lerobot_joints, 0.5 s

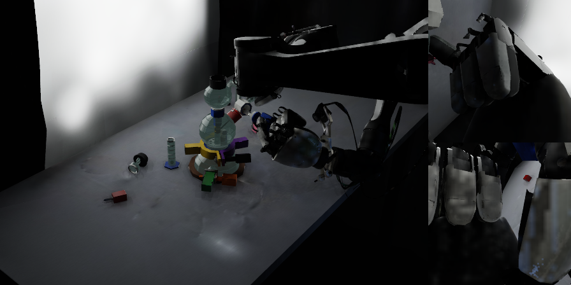R joints -61 -108 70 3 80 160, 374 33 142, 97 -4 -23, -15 -87 -47, 15, tips 44 93 67, 45 52 72, 27 74 5, 40 74 -9, 51 73 -27. L joints 14 -100 61 80 80 -5, 443 -16 155, 4 -24 -97, 99 -11 7, 12, tips 36 -91 66, 35 -52 68, 12 -75 5, 24 -76 -10, 38 -77 -26. Camera -248 942 737, 56 -66 -51, -76 -65 0
{"right_j1.pos": -60.6, "right_j2.pos": -108.0, "right_j3.pos": 70.1, "right_j4.pos": 2.7, "right_j5.pos": 80.2, "right_j6.pos": 160.4, "right_grip.pos": 15, "right_thumb_x.pos": 43.8, "right_thumb_y.pos": 93.5, "right_thumb_z.pos": 66.6, "right_index_x.pos": 45.4, "right_index_y.pos": 52.0, "right_index_z.pos": 71.7, "right_middle_x.pos": 26.9, "right_middle_y.pos": 74.4, "right_middle_z.pos": 4.5, "right_ring_x.pos": 40.3, "right_ring_y.pos": 74.3, "right_ring_z.pos": -8.8, "right_little_x.pos": 51.3, "right_little_y.pos": 72.9, "right_little_z.pos": -27.1, "left_j1.pos": 13.9, "left_j2.pos": -100.3, "left_j3.pos": 61.2, "left_j4.pos": 79.9, "left_j5.pos": 79.8, "left_j6.pos": -5.1, "left_grip.pos": 12, "left_thumb_x.pos": 36.4, "left_thumb_y.pos": -91.1, "left_thumb_z.pos": 66.2, "left_index_x.pos": 34.6, "left_index_y.pos": -52.2, "left_index_z.pos": 68.2, "left_middle_x.pos": 12.3, "left_middle_y.pos": -74.6, "left_middle_z.pos": 4.9, "left_ring_x.pos": 24.2, "left_ring_y.pos": -76.4, "left_ring_z.pos": -9.7, "left_little_x.pos": 38.0, "left_little_y.pos": -77.5, "left_little_z.pos": -25.8}

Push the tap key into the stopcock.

{"right_j1.pos": -61.2, "right_j2.pos": -108.4, "right_j3.pos": 69.8, "right_j4.pos": 2.3, "right_j5.pos": 80.6, "right_j6.pos": 159.9, "right_grip.pos": 0, "right_thumb_x.pos": 44.0, "right_thumb_y.pos": 93.6, "right_thumb_z.pos": 66.5, "right_index_x.pos": 45.4, "right_index_y.pos": 51.8, "right_index_z.pos": 71.7, "right_middle_x.pos": 26.8, "right_middle_y.pos": 74.4, "right_middle_z.pos": 4.5, "right_ring_x.pos": 40.3, "right_ring_y.pos": 74.3, "right_ring_z.pos": -8.9, "right_little_x.pos": 51.3, "right_little_y.pos": 72.9, "right_little_z.pos": -27.1, "left_j1.pos": 13.6, "left_j2.pos": -100.0, "left_j3.pos": 61.3, "left_j4.pos": 78.9, "left_j5.pos": 78.3, "left_j6.pos": -5.2, "left_grip.pos": 9, "left_thumb_x.pos": 36.4, "left_thumb_y.pos": -91.1, "left_thumb_z.pos": 66.2, "left_index_x.pos": 34.6, "left_index_y.pos": -51.5, "left_index_z.pos": 68.5, "left_middle_x.pos": 12.3, "left_middle_y.pos": -74.6, "left_middle_z.pos": 4.9, "left_ring_x.pos": 24.2, "left_ring_y.pos": -76.4, "left_ring_z.pos": -9.7, "left_little_x.pos": 37.9, "left_little_y.pos": -77.4, "left_little_z.pos": -25.9}
